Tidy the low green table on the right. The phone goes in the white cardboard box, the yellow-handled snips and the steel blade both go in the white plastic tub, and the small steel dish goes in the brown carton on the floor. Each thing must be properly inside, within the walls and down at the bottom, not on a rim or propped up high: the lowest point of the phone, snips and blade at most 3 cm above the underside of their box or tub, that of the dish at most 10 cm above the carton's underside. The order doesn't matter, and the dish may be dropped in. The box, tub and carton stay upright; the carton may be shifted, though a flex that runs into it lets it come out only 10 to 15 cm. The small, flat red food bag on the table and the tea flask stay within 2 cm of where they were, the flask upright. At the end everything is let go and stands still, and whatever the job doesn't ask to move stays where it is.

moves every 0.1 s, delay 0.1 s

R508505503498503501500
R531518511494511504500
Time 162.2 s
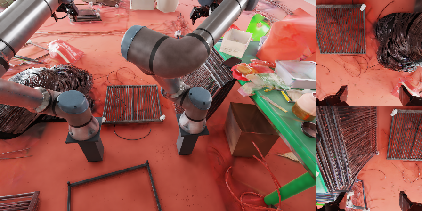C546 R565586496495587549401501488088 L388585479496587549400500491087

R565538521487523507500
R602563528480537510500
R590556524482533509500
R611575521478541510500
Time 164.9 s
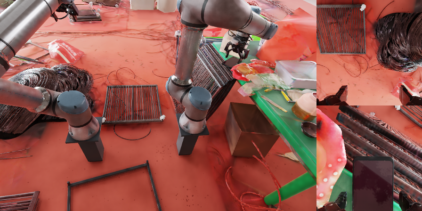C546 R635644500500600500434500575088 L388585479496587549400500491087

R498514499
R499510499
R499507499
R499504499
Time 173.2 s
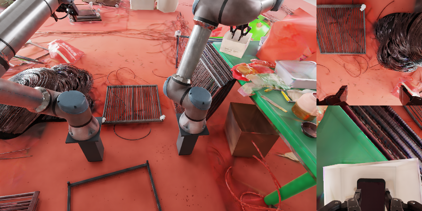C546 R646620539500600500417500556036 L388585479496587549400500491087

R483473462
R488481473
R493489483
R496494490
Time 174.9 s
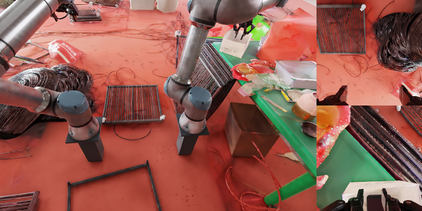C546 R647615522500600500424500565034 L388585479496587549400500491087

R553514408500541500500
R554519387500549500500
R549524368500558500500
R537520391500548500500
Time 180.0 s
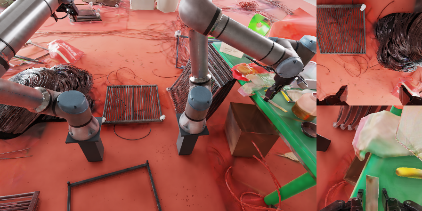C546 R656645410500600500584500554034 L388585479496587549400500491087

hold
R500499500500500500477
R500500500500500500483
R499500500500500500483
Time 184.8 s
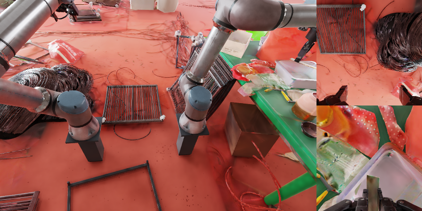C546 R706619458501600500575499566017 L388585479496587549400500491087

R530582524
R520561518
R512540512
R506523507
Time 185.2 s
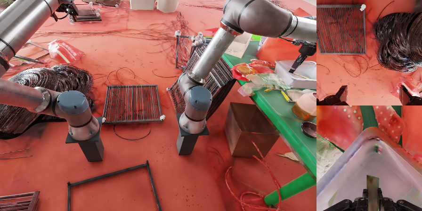C546 R713637463501600500575499566017 L388585479496587549400500491087

R503512504
R501507502
R500504501
R500503501
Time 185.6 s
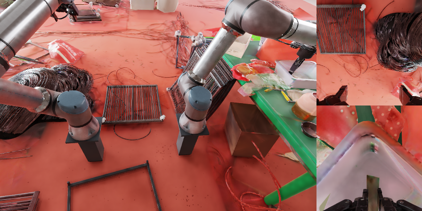C546 R714639464501600500575499566017 L388585479496587549400500491087

hold
hold
hold
hold
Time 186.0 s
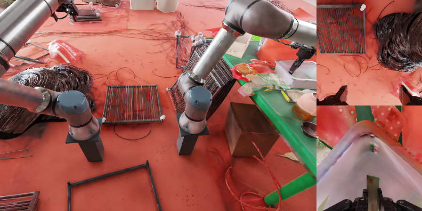C546 R714640464500600500575500566017 L388585479496587549400500491087

hold
R500505500
R500511500
R500511500
R500511500
R500509500
R500506500500500501517
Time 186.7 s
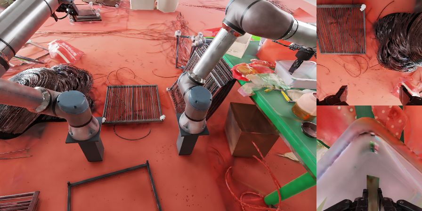C546 R714643464500600500575500566017 L388585479496587549400500491087

R500503500500500501517
R500502500500500500517
R500500500500500500517
R504490496500500500514
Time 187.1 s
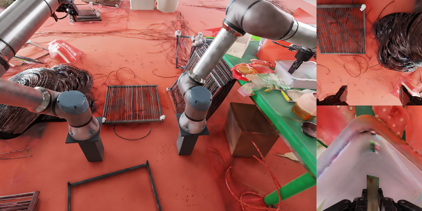C546 R714644464500600500575500566034 L388585479496587549400500491087

R507480492
R505471485500493500500
R502464479500485500500
R494463474500478500500
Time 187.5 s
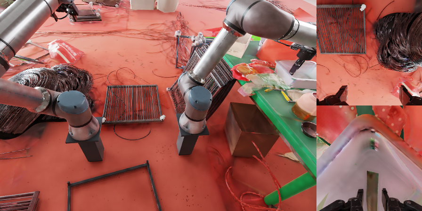C546 R715638461499600500572500569034 L388585479496587549400500491087

R487463471500472499500
R480465469500470499500
R476467468500468499500
R473469467499468500500
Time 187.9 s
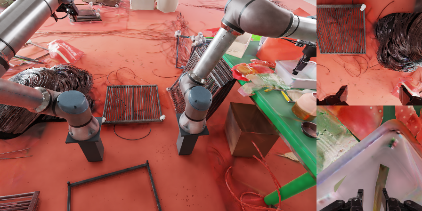C546 R712631455500600500556500583034 L388585479496587549400500491087

R472470466499467500500
R471470466499467500500
R471471466500467500500
R471471466500467500500
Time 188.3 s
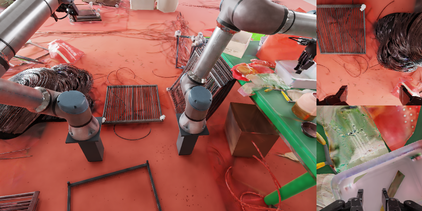C546 R705624447500600500531500595034 L388585479496587549400500491087

R471471466500467500500
R475475471500472500500
R480480477500478500500
R487487485500486500500
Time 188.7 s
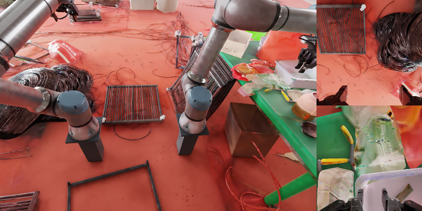C546 R699617440500600500506500600034 L388585479496587549400500491087

R492492491500492500500
R495496495500496500500
R497498497
R498499498
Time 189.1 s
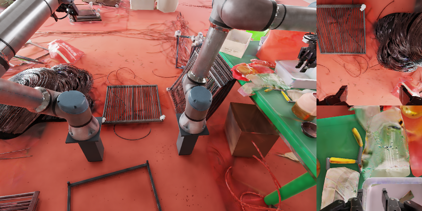C546 R697615438500600500500500600034 L388585479496587549400500491087

R499499499
hold
hold
hold
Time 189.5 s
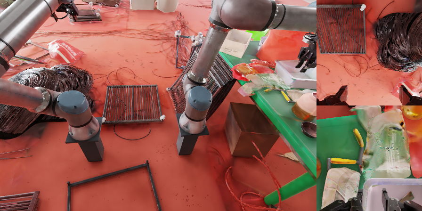C546 R697615438500600500499500600034 L388585479496587549400500491087

hold
R495505498500497500500
R481517492500490500500
R460534485500480500500
R439552479500471500500
R424565476500465500500
R420568477500465500500
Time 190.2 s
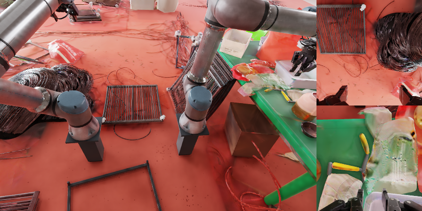C546 R686624434500600500482500598034 L388585479496587549400500491087

R431559482500470500500
R451542488500479500500
R470526493500487500500
R484514496500493500500
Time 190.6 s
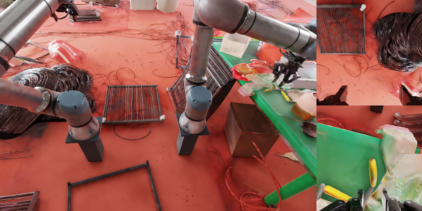C546 R671637430500600500460500591034 L388585479496587549400500491087

R492507498500497500500
R497503499
hold
R503498501
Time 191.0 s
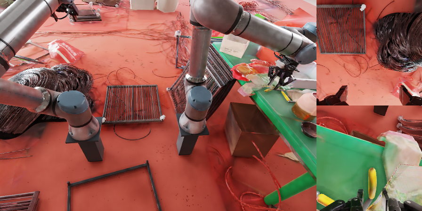C546 R668639429500600500456500590034 L388585479496587549400500491087

R503497501
R503497501
R503497501
R502498501
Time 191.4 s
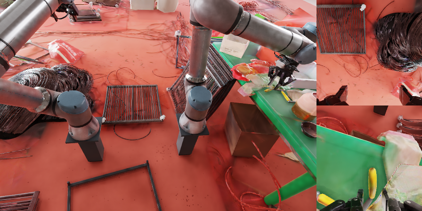C546 R669639429500600500457500590034 L388585479496587549400500491087

hold
hold
hold
hold
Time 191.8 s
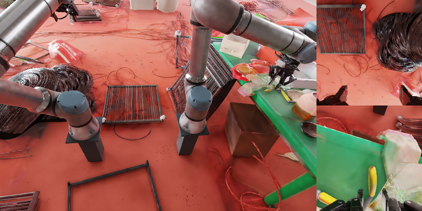C546 R669639430500600500457500590034 L388585479496587549400500491087

hold
R498507499
R498513499500498500500
R498513499
R498516500
R499518500
R499517500
